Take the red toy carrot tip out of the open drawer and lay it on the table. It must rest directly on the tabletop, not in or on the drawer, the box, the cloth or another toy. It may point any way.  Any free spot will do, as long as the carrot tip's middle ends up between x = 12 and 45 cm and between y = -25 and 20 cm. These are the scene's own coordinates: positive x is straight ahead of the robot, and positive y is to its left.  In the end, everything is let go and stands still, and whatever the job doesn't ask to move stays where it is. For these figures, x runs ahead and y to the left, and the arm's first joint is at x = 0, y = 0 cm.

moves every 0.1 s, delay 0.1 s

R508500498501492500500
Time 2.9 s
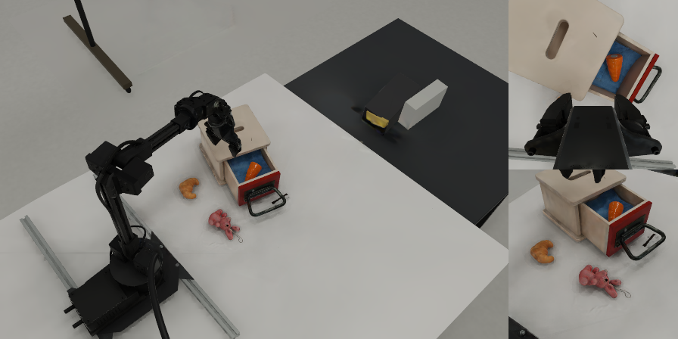C553 R483712431514598511423504563056

R514501494501483500500
R520503491501482500500
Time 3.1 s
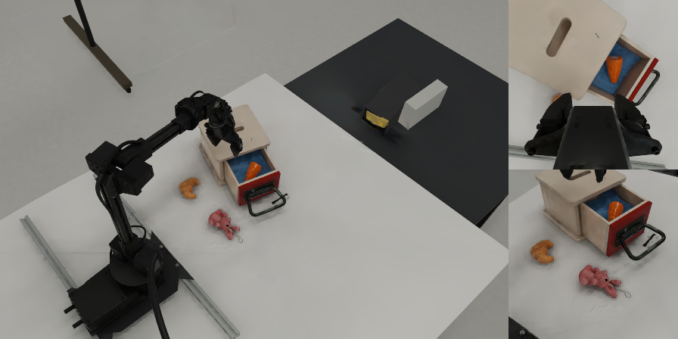C553 R485712431514598512417505555056

R523504490501483501500
R523507490501483502500
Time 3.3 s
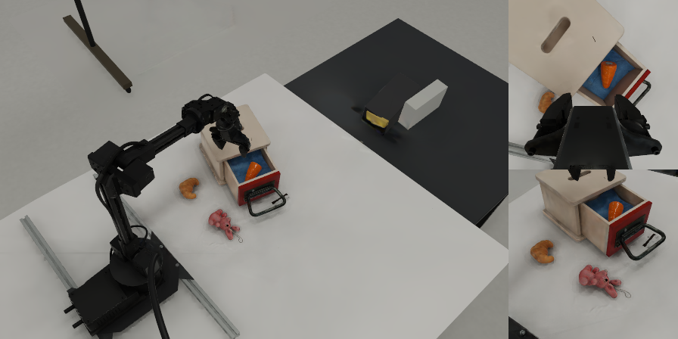C553 R489713429513598514410506543056

R522508491502485501500
R514506494501491501500
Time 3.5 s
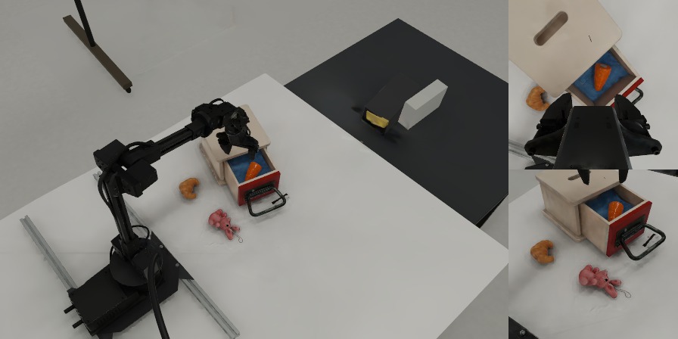C553 R493714427511598516405505530056

R510507497501490501500
R508509499501486501500
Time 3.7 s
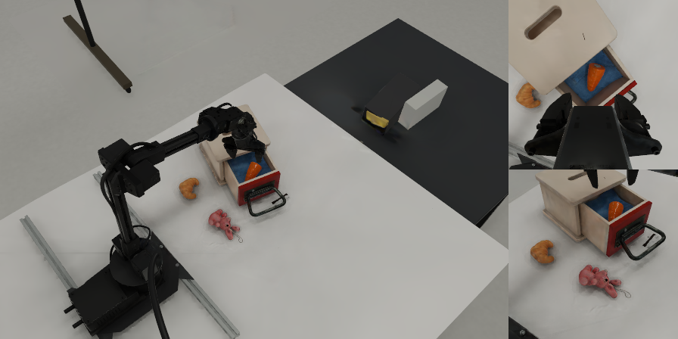C553 R496715426510598518403506523056

R507509498501490502500
R504508500501496502500
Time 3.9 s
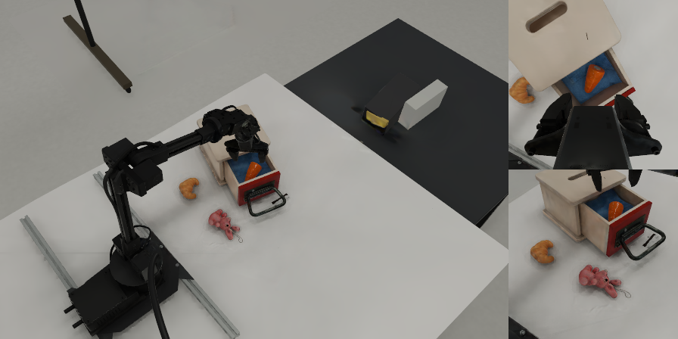C553 R497717426508598519401506513056

R501507502
R498508503
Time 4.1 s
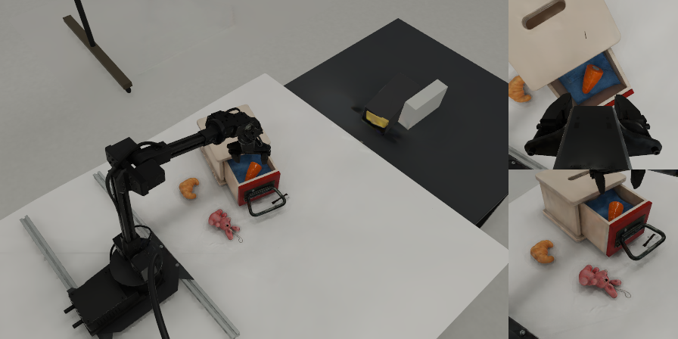C553 R498718426508598519401505512056

R497508503
R497508503
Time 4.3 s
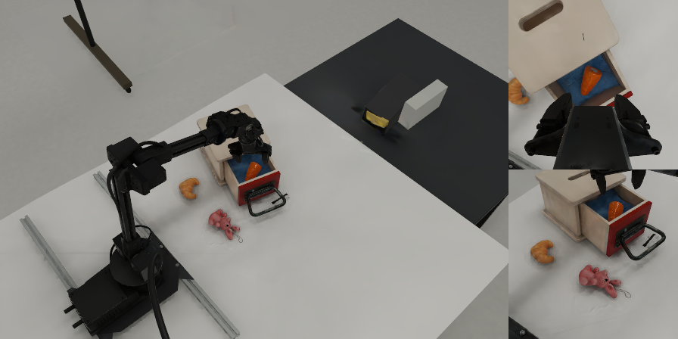C553 R499719426509598520401506512056

R497507503
R496506502
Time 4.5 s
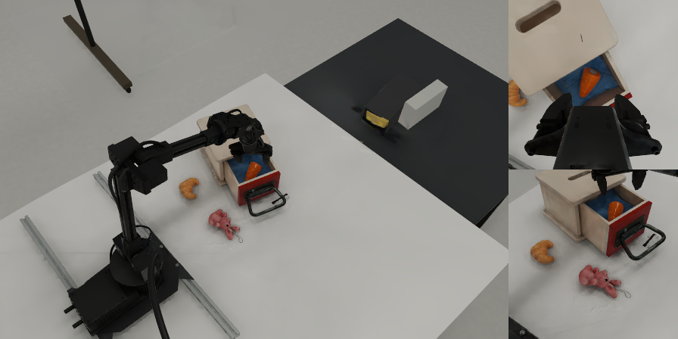C553 R500719427509597520401507512056

R497504501
R496502501
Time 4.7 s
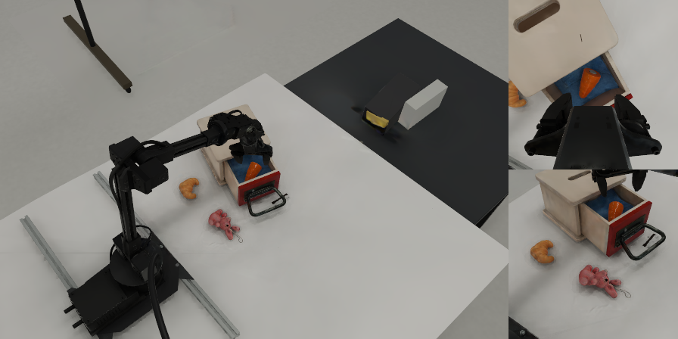C553 R500720427509597520401507512056

R496502501
R496502501
R497502501
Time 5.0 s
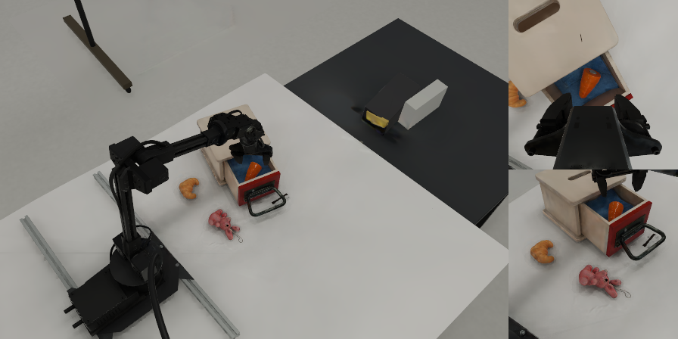C553 R500720427509597520401506512056

R497502501
R498502500
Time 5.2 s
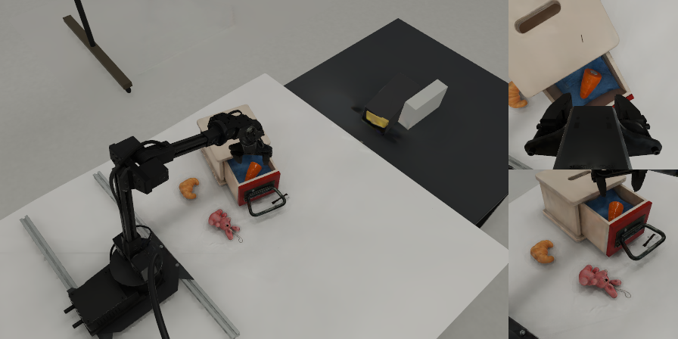C553 R499720427508597521401506512056

hold
hold
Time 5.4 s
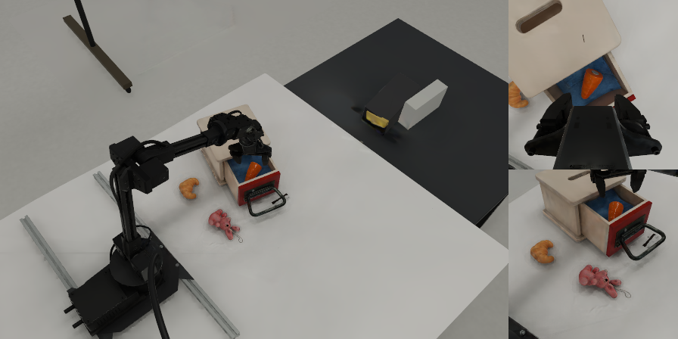C553 R499721427508598521401505512056

hold
R499510502
R499520504
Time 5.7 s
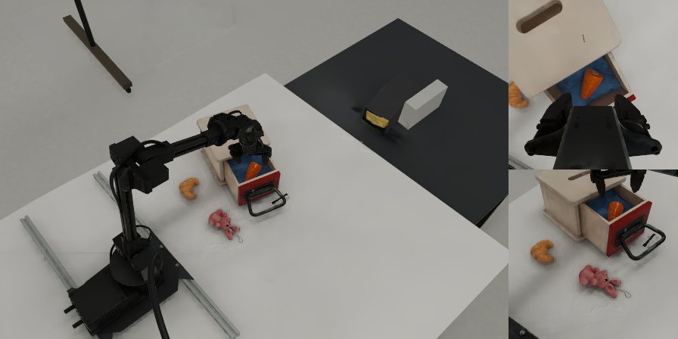C553 R499721427508598521401505512056

R500530506
R501534507
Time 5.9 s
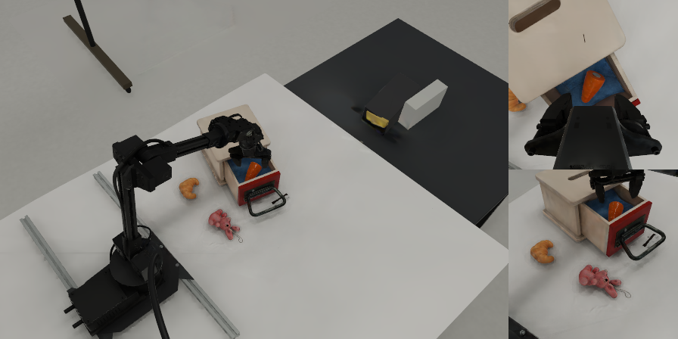C553 R499726428508598521401505512056

R501530506
R501524505
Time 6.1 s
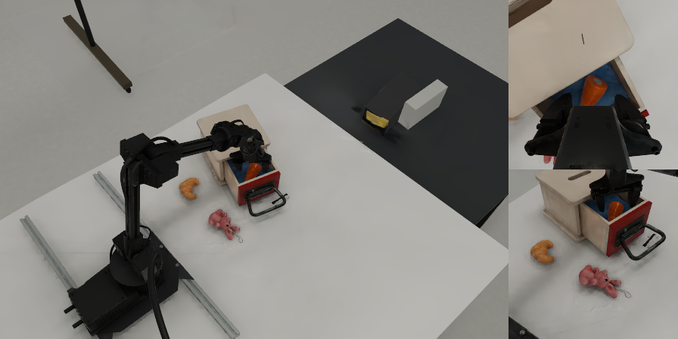C553 R499732429507598521401505512056

R501515504
R500510502
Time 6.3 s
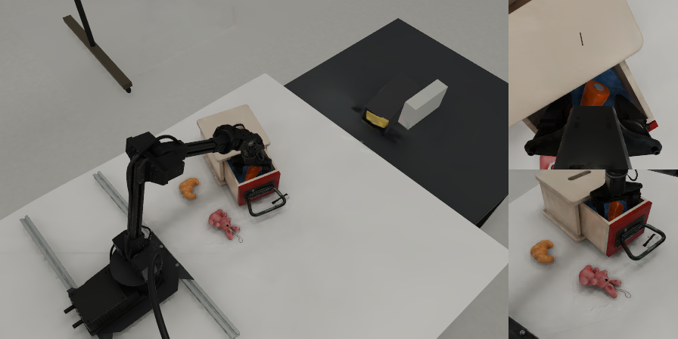C553 R499736430507598520401504512056

R500504502500500499460
R500501502500500499460
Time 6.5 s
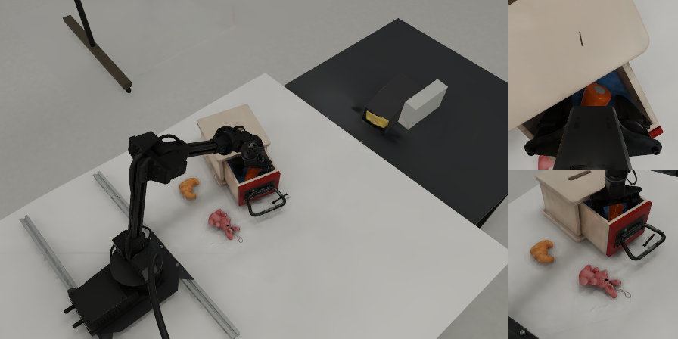C553 R499738430507598520401504512050

R501500501500500499460
R501500500500500499472
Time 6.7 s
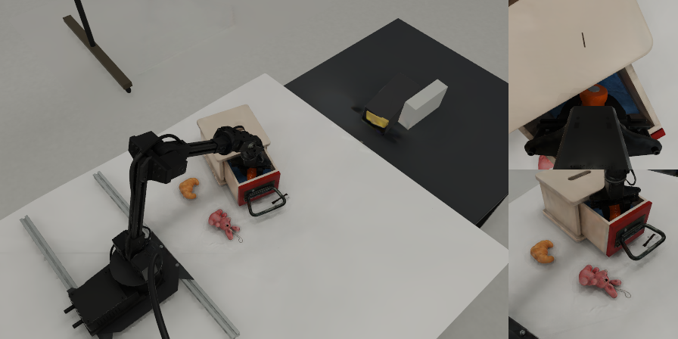C553 R499738431507598520401504512028

R501499501501500499473
R501500501501500500473
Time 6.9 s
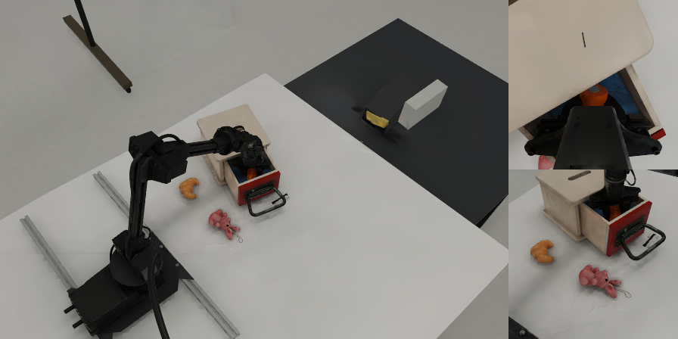C553 R499738431507598520401504512027

R501500500500500500473
R501491500
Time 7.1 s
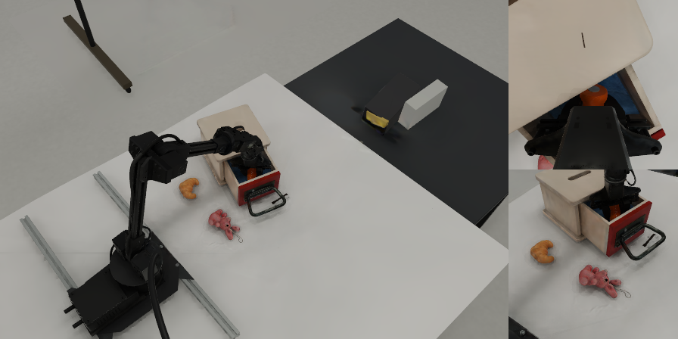C553 R499738431507598521401505512027

R501483500
R500470500
R501457501
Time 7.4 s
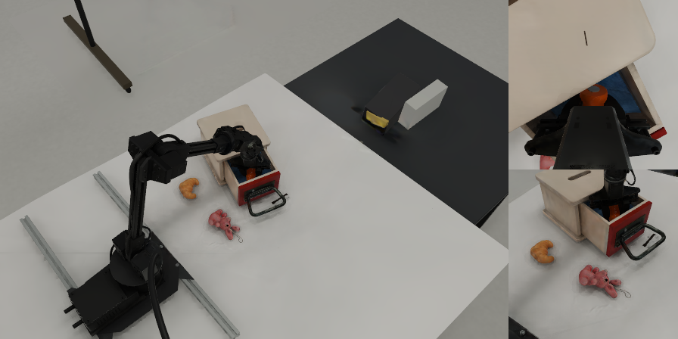C553 R498737430505598519401503511027

R502454501
R501458501
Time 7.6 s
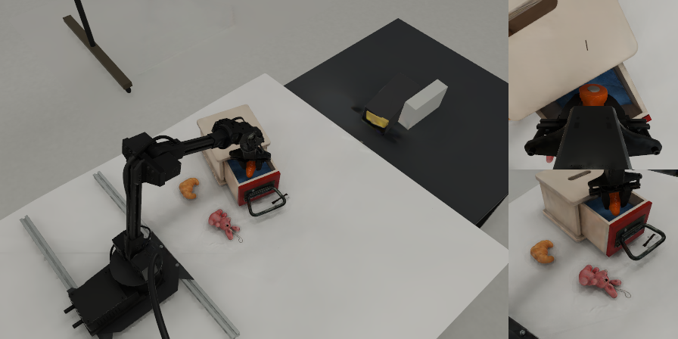C553 R499729431505598520401503511027

R501475500
R501488500
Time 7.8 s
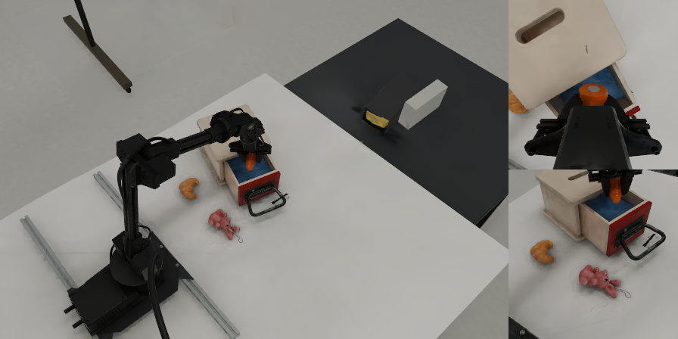C553 R499722431506598520401503511027

R501496499
R500497499
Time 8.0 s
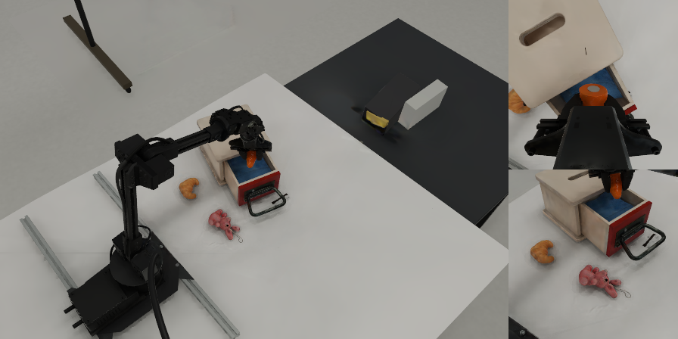C553 R499721431506598521401504511027

R500497499
R500497499
R500496499
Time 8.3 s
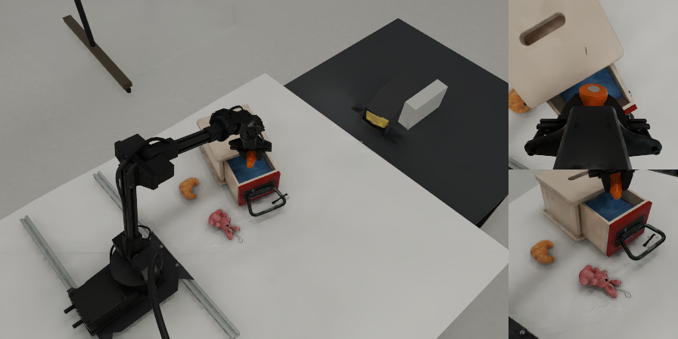C553 R499721431506598520401504511027

R500498499
hold
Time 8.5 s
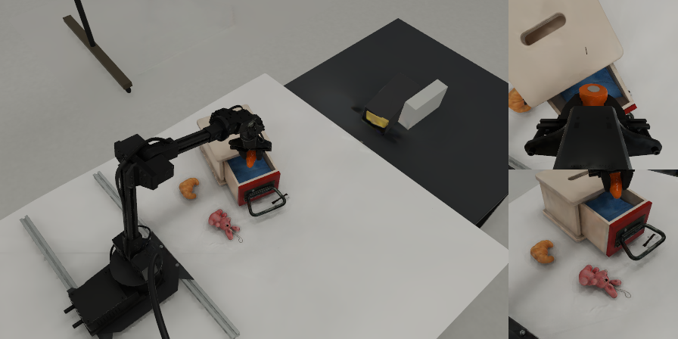C553 R499721431506598520401504511027

hold
hold
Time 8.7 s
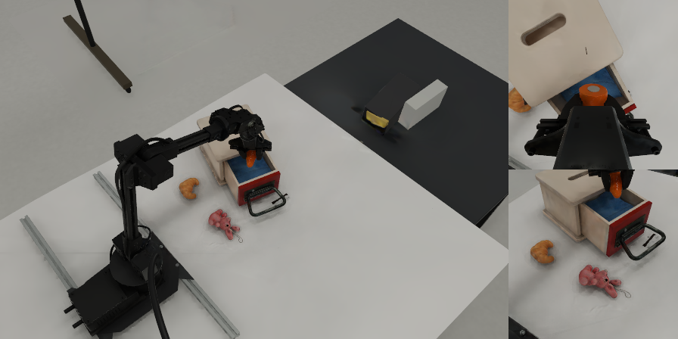C553 R499720431506598520401504511027

R506500488498500500490
R511501476497500500490
R515503467497501500490
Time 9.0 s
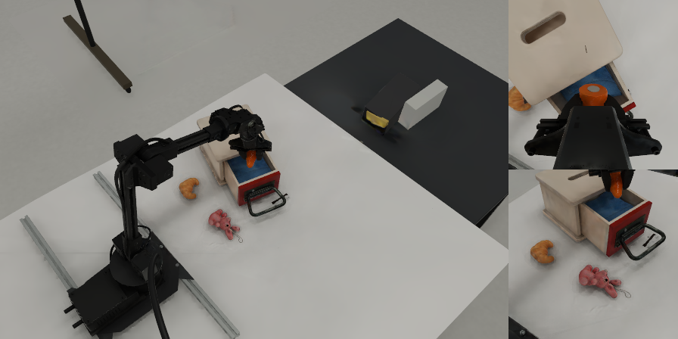C553 R500720429506598520401504511027

R517505462497501501490
R516507464497501501490
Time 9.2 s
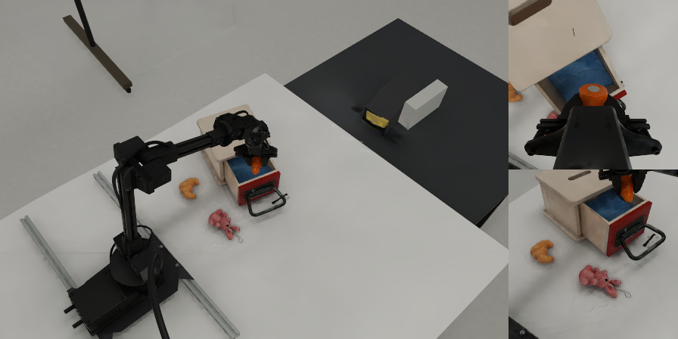C553 R503720423507598518401505510027

R516509466497502501490
R515511465497502501490
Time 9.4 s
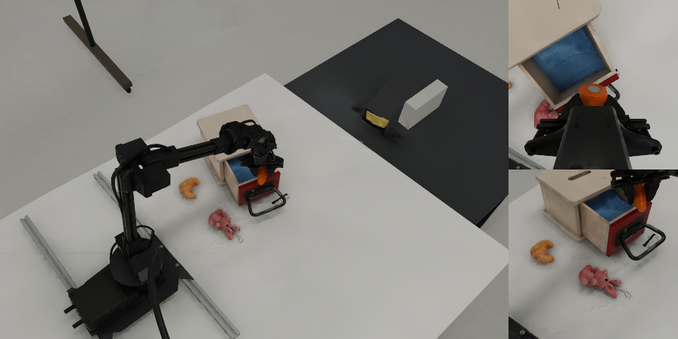C553 R506721416507599516401505510027

R514512466
R515515467498502500490
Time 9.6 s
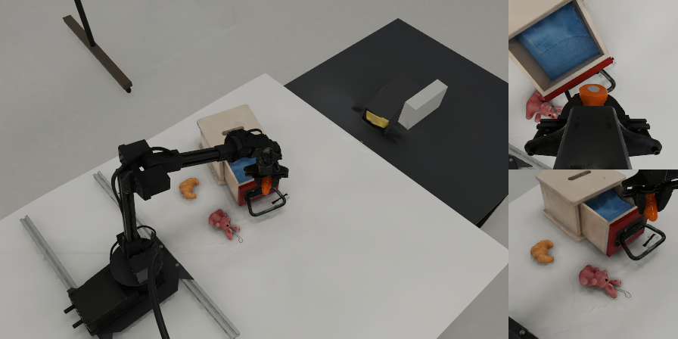C553 R509723410506599514401504510027

R515517468498502500490
R515518469498502501490
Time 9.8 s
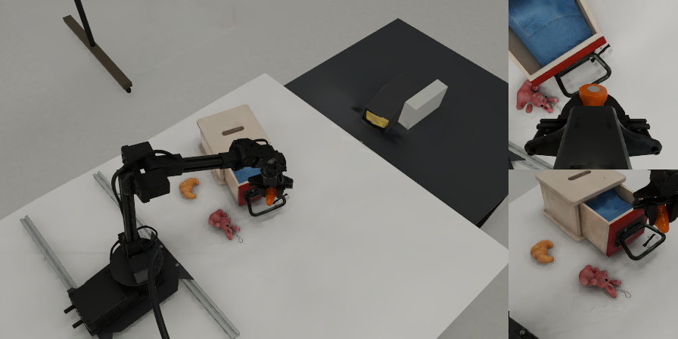C553 R511724404506599512401505510027

R514524470497502501490
R513528471497501500490
